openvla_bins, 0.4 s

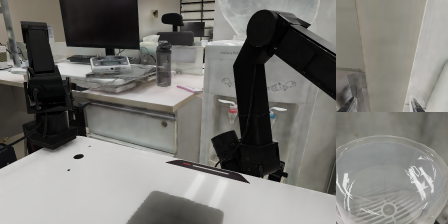R 264 142 647, 63 5 78, 76 18 -63, 75. L -335 -67 945, 64 -22 74, 0 -96 -28, 51. Camera 230, 0 -94 -33

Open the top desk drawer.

131 131 135 131 130 124 97 130 127 131 128 128 128 146
